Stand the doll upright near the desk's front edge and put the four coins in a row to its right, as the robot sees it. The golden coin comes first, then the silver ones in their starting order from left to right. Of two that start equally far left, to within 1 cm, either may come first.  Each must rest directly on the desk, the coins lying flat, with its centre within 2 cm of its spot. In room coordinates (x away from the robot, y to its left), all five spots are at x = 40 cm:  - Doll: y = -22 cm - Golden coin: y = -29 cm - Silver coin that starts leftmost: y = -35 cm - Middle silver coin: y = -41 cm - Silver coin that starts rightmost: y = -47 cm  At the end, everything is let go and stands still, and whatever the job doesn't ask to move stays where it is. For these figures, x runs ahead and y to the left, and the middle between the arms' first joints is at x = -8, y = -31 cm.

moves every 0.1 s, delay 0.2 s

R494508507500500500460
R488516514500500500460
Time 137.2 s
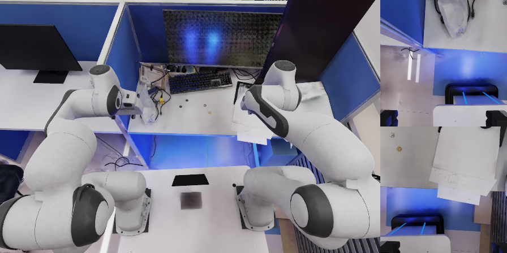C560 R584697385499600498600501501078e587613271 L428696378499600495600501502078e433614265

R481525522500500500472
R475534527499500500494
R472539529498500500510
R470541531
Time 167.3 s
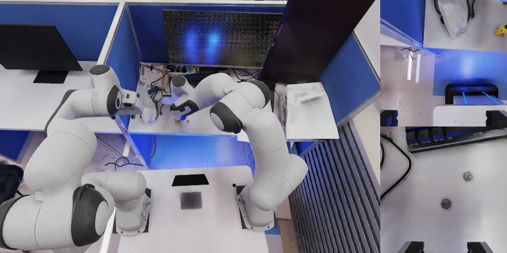C560 R488757440497598521600503501036e546638356 L428696378499600495600501502078e433614265

R496527526489498501500
R495526521489498501500
R493521516489498501500
R492519510489498501500
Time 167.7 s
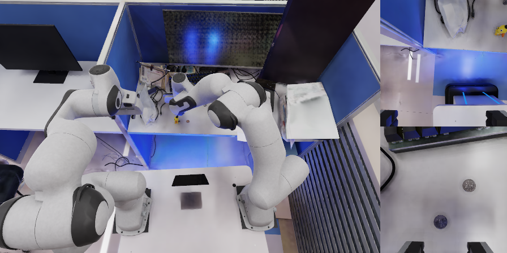C560 R489765447500599514600500501036e545647363 L428696378499600495600501502078e433614265

R491517505488498501500
R491511502490498502500
R491509501492498503500
R492508501494498504500
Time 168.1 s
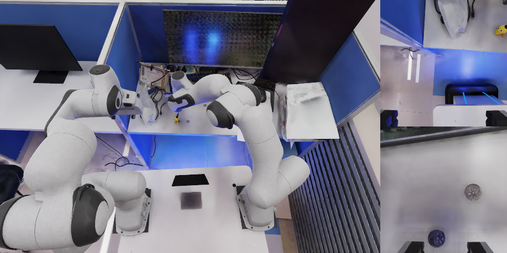C560 R489771450503600506600497501036e545654367 L428696378499600495600501502078e433614265

R493508500495498504500
R494509499495498504500
R494509499496498503500
R494509499496498503500
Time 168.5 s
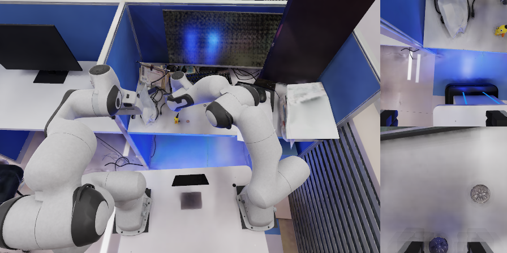C560 R489774451503600504600497501036e544657368 L428696378499600495600501502078e433614265

R493506499496498504500
R493503499496498504500
R493501499496498504500
R494501499496499504500
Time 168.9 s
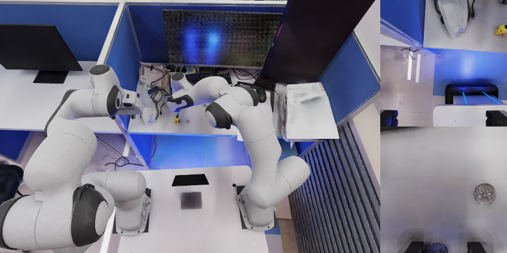C560 R489776451503600503600497502036e544659369 L428696378499600495600501502078e433614265

R494501498496499504500
R494501498496499504500
R495501499497499503500
R496500499
R497500499
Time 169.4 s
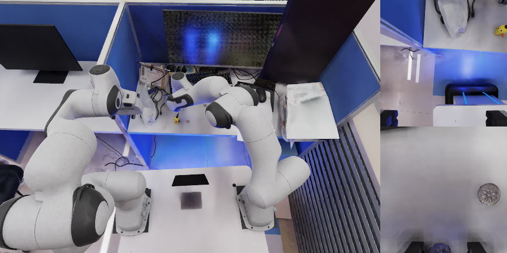C560 R488776451501600501600499502036e544660369 L428696378499600495600501502078e433614265

R498500499
hold
hold
hold
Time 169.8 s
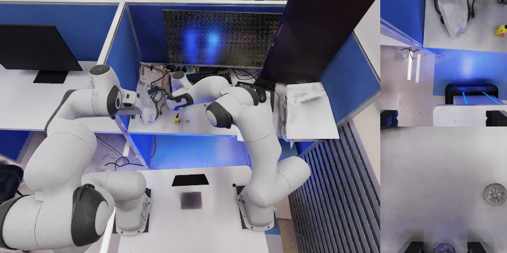C560 R487776451499600500600501503036e545660370 L428696378499600495600501502078e433614265

hold
R500500499500500500495
R500500499500500500495
R500500499500500500494
R500500499500500500494
R501500500501500499494
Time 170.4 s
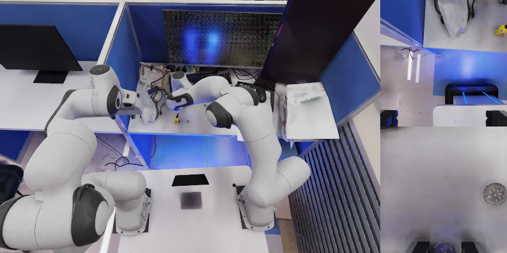C560 R487776450499600499600501503027e545660370 L428696378499600495600501502078e433614265

R501500500501500500494
R502493499501500500494
R503488500501500500494
R503488500501500500494
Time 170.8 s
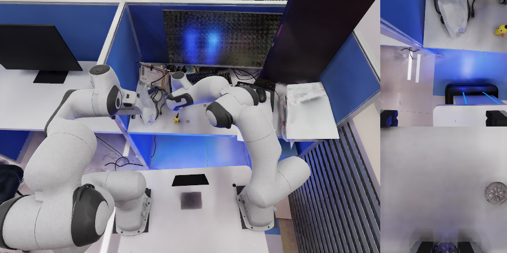C560 R487776450499600499600501503019e545660370 L428696378499600495600501502078e433614265

R503488500501500500495
R503488500501500499495
R503489499501500499507
R503491499
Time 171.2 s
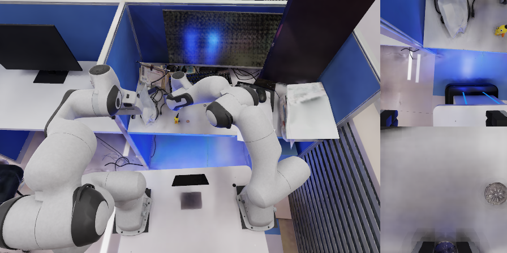C560 R487776450499600499600501503017e545660370 L428696378499600495600501502078e433614265

R504494497
R505497496
R505500496
R504501498
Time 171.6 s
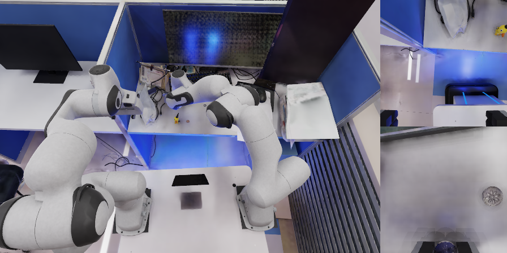C560 R486773451499600500600501503017e545659369 L428696378499600495600501502078e433614265

R502501499
R501500501
hold
hold
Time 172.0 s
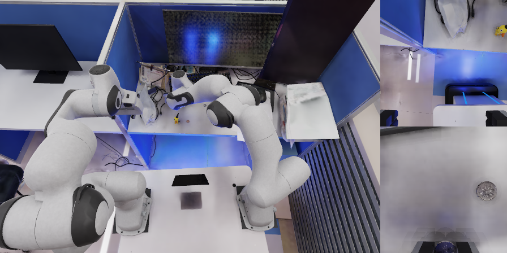C560 R488773450500600500600500503017e545658369 L428696378499600495600501502078e433614265

hold
hold
hold
hold
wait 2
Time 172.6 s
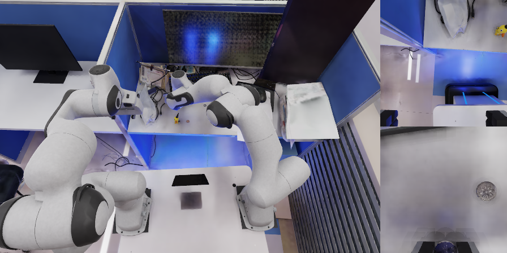C560 R488773450500600500600500503017e545657369 L428696378499600495600501502078e433614265

R505491494500496500500
R511481488500492500500
R522468475499488501500
R531459464499485501500
R536459458499485502500
R537463455500486503500
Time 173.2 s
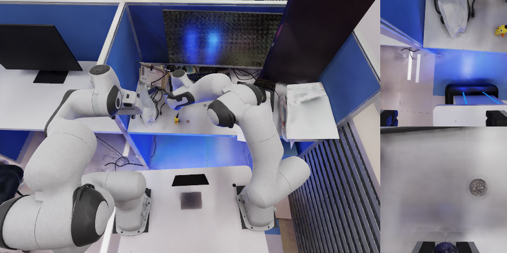C560 R490769448502600500600498509017e547652367 L428696378499600495600501502078e433614265

R532471457500487503500
R531485456500487503500
R531497456501486503500
R527504462501488504500
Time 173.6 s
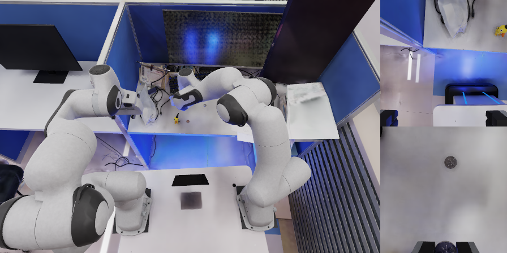C560 R500759438503600499598497521017e553638361 L428696378499600495600501502078e433614265

R525515465501488504500
R522521469501487504500
R518521474501488503500
R513522479501488503500
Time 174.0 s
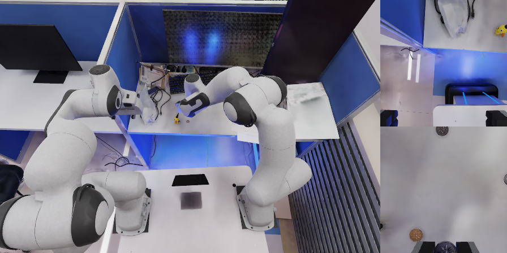C560 R509760428503600499595498531017e557632357 L428696378499600495600501502078e433614265

R509520484501488504500
R505518489501489504500
R502518494501487504500
R499518499501487504500
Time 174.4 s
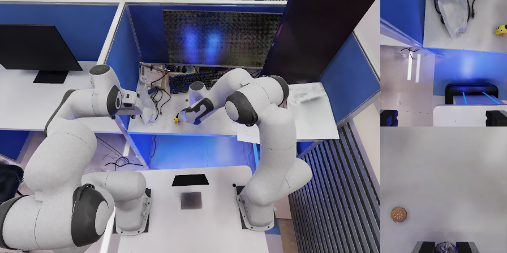C560 R514766422503600499592497539017e558631357 L428696378499600495600501502078e433614265

R496517501501489504500
R495517502501492504500
R494517503501495504500
R494517503501496504500
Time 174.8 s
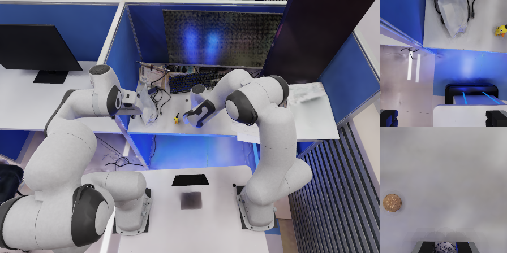C560 R516769420504600499587497549017e559632358 L428696378499600495600501502078e433614265

R494517504501497504500
R494516505501498504500
R494513506501498504500
R494511507501498504500
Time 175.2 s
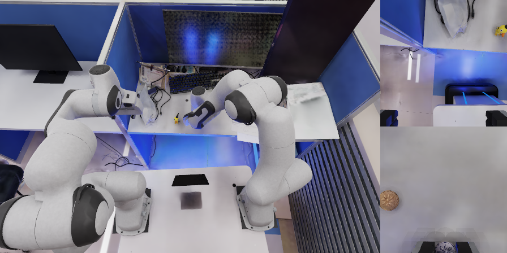C560 R516772420503600499586498551017e558634360 L428696378499600495600501502078e433614265

R494509507501498504500
R494508508501498504500
R494508508501498504500
R493508508501498504500
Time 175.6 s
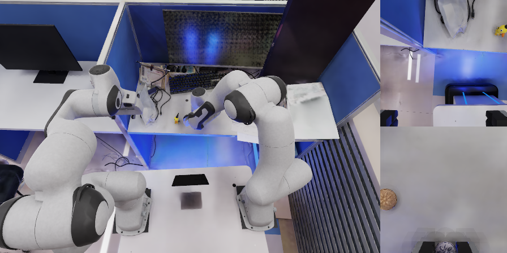C560 R517773419503600499586498551017e558634360 L428696378499600495600501502078e433614265

R494507506501498503500
R495506504
R497504502
R498501501
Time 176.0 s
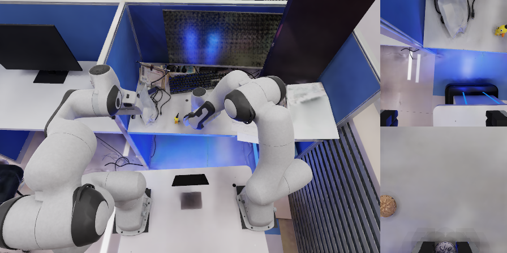C560 R516775421501600499585500552017e559636362 L428696378499600495600501502078e433614265

hold
R500497500
R501498499
R501498499
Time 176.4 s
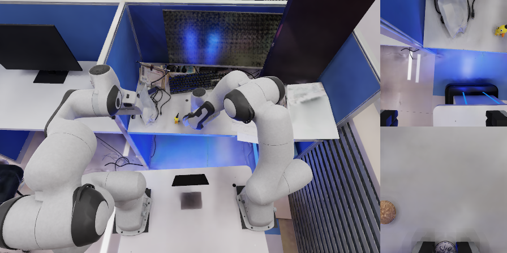C560 R515776421500600500585500553017e558637363 L428696378499600495600501502078e433614265

R501498498
R501498498
R501498498
R501498498
R501498498
R501498498500501500518
R501497498500501500518
R501491498500501500512
R501485498
R506477510500506500500
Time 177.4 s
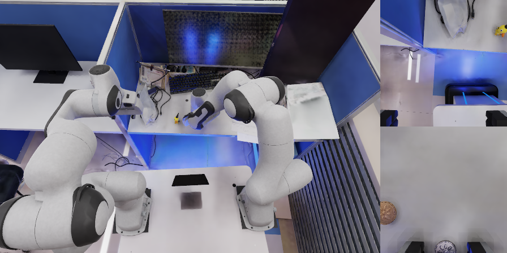C560 R515776421500600500585500553036e558637363 L428696378499600495600501502078e433614265

R511471522499511500500
R514476534498514500500
R512484543498515500500
R508493546498514500500
